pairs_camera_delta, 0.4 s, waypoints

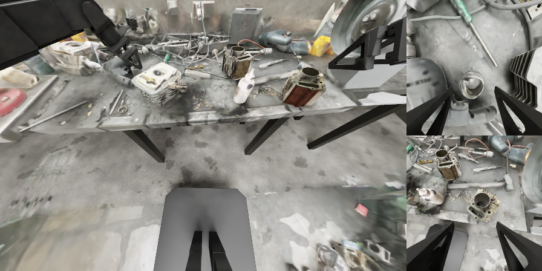R 357 -181 279, -16 -16 97, 97 -20 12, 79. L -292 -309 481, 21 27 94, 74 58 -33, 76. Base. Camera 333, 1 -50 -87

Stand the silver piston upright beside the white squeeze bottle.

R: position x=+0 y=+0 z=+0 grip=+1 | L: position x=+1 y=+7 z=+25 rotation rx=-0.4 ry=-0.4 rz=-0.6 grip=-1 | base forward=+0 left=+0 turn_left=+0.0
